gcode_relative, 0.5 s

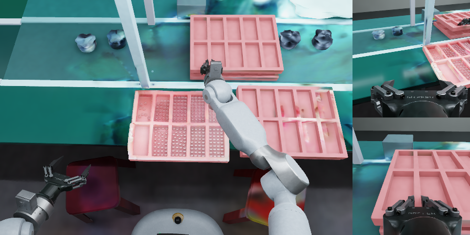R 795 -131 77, 85 1 -53, 1 -100 0, 16. L 308 348 181, 80 -20 -56, -25 -97 -2, 102. Camera 141 -18 1024, 37 3 -93, 3 -100 -2

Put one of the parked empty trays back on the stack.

T1 G91 G1 X0.5 Y0.0 Z-0.5 A0.0 B0.0 C0.0 S2.4
